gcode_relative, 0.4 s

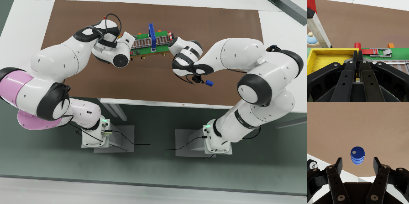R 294 -293 50, -24 -66 -71, 94 -34 0, 61. L 487 240 151, 80 17 -57, 22 -98 1, 5. Camera -195 18 1042, 30 1 -95, 5 -100 1

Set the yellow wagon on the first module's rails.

T1 G91 G1 X0.0 Y0.0 Z0.0 A0.0 B0.0 C0.0 S61.7
T2 G91 G1 X0.1 Y-0.4 Z0.2 A0.0 B0.0 C0.0 S0.1
